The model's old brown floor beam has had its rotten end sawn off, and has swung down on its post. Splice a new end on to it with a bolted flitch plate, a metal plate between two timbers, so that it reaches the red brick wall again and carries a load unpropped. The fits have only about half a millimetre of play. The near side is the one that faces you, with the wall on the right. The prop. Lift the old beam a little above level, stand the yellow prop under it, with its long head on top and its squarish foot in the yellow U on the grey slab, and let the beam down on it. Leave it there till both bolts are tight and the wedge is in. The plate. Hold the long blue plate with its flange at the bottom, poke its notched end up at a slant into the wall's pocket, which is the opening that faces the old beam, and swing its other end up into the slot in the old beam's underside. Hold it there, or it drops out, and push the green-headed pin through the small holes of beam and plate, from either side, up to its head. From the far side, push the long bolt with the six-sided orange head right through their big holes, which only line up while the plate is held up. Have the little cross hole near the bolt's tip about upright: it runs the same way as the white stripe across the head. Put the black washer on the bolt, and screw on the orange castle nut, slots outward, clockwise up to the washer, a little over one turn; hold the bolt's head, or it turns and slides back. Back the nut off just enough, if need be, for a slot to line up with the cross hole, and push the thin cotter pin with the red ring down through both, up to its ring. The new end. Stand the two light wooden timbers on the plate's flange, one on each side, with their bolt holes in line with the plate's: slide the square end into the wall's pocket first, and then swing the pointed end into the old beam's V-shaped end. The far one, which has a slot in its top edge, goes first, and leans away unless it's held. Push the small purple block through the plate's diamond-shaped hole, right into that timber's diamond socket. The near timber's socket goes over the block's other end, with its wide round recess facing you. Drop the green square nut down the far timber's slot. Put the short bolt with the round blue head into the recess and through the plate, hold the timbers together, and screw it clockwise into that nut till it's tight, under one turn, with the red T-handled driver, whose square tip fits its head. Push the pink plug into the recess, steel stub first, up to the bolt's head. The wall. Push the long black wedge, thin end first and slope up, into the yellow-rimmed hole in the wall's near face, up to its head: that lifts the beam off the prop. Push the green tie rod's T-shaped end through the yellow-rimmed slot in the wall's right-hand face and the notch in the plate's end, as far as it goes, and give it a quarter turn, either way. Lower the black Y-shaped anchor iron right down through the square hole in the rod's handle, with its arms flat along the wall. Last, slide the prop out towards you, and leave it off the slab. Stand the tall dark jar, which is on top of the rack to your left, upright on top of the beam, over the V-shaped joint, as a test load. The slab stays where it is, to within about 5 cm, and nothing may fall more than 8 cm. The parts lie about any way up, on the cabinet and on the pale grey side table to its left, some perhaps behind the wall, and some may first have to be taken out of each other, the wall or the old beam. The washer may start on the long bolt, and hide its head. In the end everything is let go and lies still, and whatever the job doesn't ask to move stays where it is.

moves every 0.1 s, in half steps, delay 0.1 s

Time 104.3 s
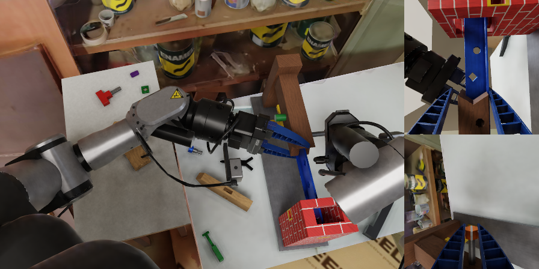C566 R570662326518579558508558419019e571581223 L554656314594502467499600501060e431651302

R493500499
R491500500
R493500499
R491500500
R495500498
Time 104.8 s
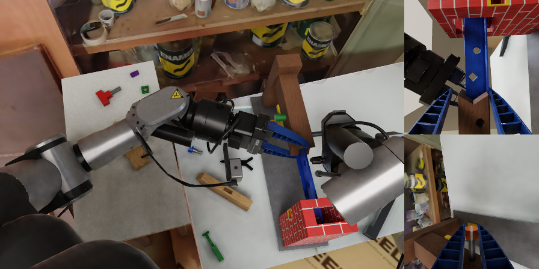C566 R569662326518579558508558419019e571581223 L554656314594502467499600501060e431651302

hold
hold
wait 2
R500500500500502500514
R500500500500502500513
R500500500499500498510
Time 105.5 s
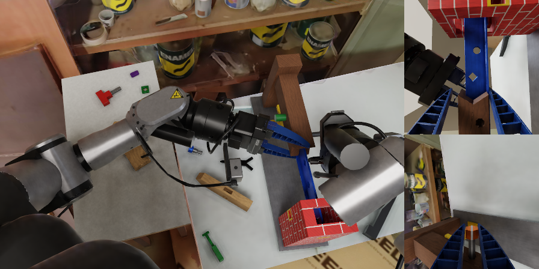C566 R568662326518579558507558419030e571580223 L554656314594502467499600501060e431651302

hold
hold
hold
R498500501498488514500
R500500500495478531500
R521492503497486532500
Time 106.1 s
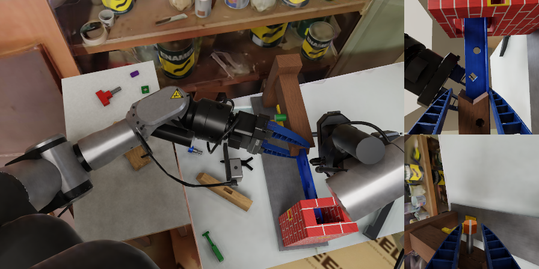C566 R566662325504582556510556418030e571582223 L554656314594502467499600501060e431651302

R515494504498486529500
R511498504499494516500
R506502504501502506500
R499500503501500502470
R502500499500500500470
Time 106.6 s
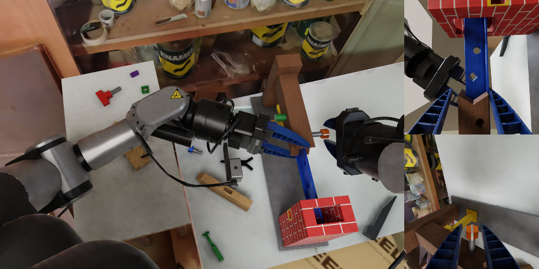C566 R568662326490583555508556418019e572587222 L554656314594502467499600501060e431651302

R502500499500502500482
R500500500500502500482
R501500502502500499482
hold
hold
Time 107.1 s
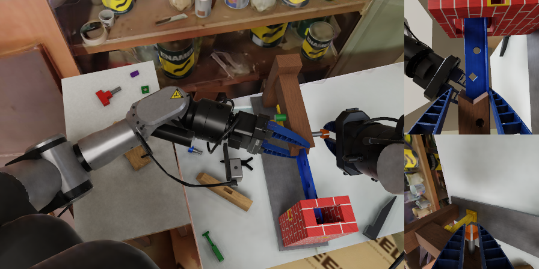C566 R568662326490583556508556418019e572587222 L554656314594502467499600501060e431651302

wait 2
R498500501498500501490
R496500500494500501490
R493500499493500499490
R491500500493500499490
R493500499493498499490
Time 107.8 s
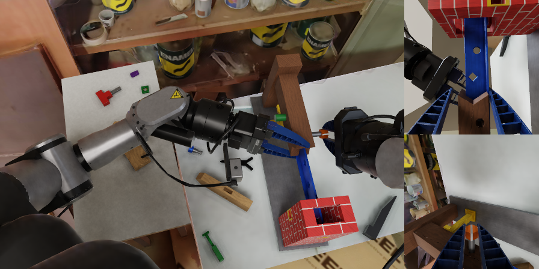C566 R567662326491585552508553415019e571586224 L554656314594502467499600501060e431651302

R496500500
R493500499496500500490
R490500498493500499490
R490500498491500500490
R490500498491500500490
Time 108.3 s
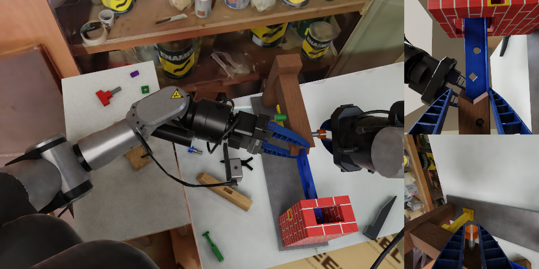C566 R566662325492588548508548413019e569585227 L554656314594502467499600501060e431651302

R488500499492500502490
R491500500
R491500500496498500490
R488500499493498499490
R486500498491500500490
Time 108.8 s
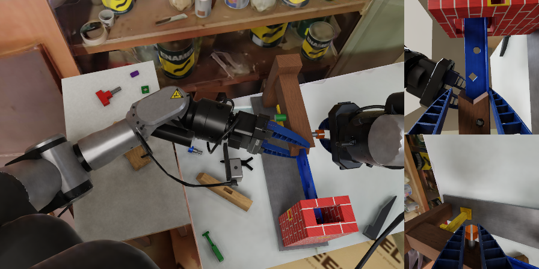C566 R564661325492590543509543410019e567584230 L554656314594502467499600501060e431651302

R488500499491500500490
R490500498494500501490
R491500500
R491500500494500501490
R488500499491498500490
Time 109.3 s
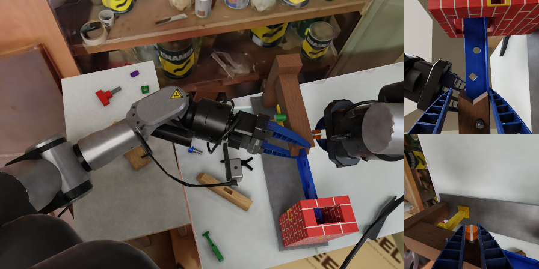C566 R563661325493592538508538408019e564584234 L554656314594502467499600501060e431651302

R486500498493498499490
R488500499494500501490
R490500498492500502490
R490500498494500501490
R488500499494500501490
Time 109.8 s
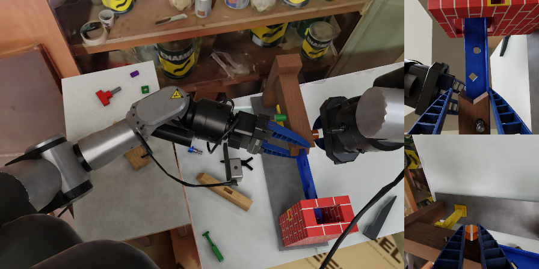C566 R562661325493594532509533406019e561583237 L554656314594502467499600501060e431651302

R500500500500500500490
R500500500500500500490
hold
hold
hold
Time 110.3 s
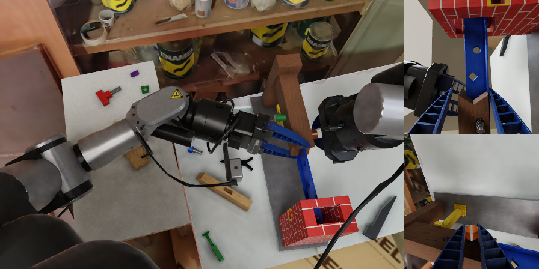C566 R561661325493595531509532406019e559583239 L554656314594502467499600501060e431651302

hold
R502500499493500499490
R504500498487498500490
R504500500491500500490
hold
hold
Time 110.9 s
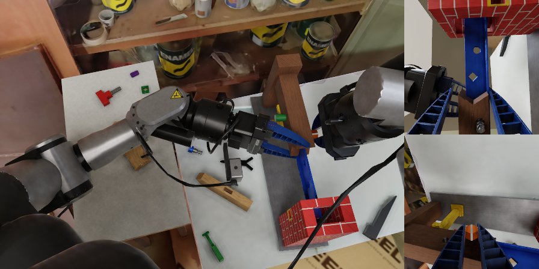C566 R562661324493596526510526404019e555584243 L554656314594502467499600501060e431651302

hold
hold
R497500499
R496498500
R493498499
R493498499
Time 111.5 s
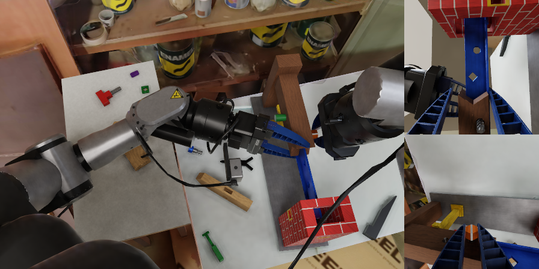C566 R561661324493597525509526404019e556584243 L554656314594502467499600501060e431651302

R496500500
R494500501
R493500499
R493498499
R493498499
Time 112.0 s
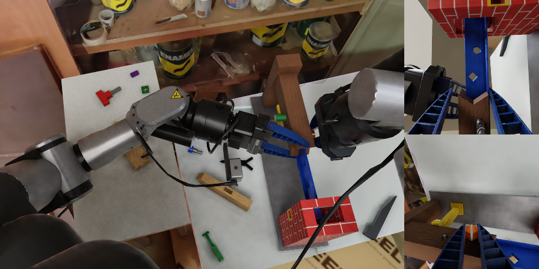C566 R560661324493596525509526404019e556584242 L554656314594502467499600501060e431651302

R496500500
R496500500
R496500500
R496500500
R496500500
R496500500
R496500500
R496500500
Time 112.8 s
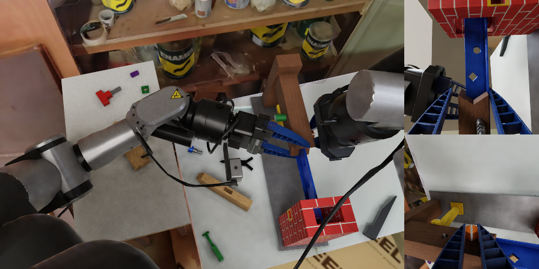C566 R560661324494596526509526404019e556583242 L554656314594502467499600501060e430651302

hold
L490504502
L479506508
L455506517
L436504524
L425508529500496504500
L423512530497494508500
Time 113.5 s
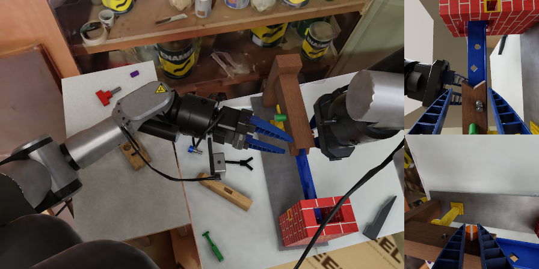C566 R560661324494596526509526404019e556583242 L542656318595502468498600500060e422650302

L438518527483482521500
L454526524473470533500
L461530516472468535500
L465530514472470535500
L469528510479476530500
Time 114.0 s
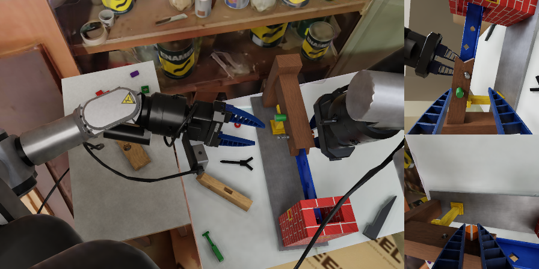C566 R560661324494596526509526404019e556583242 L530661326597522490476593473060e404643304

L478520504488484521500
L481518502487486519500
L485512505488486517500e491498495
L477516513483478526500e499524474
L468522522473470533500
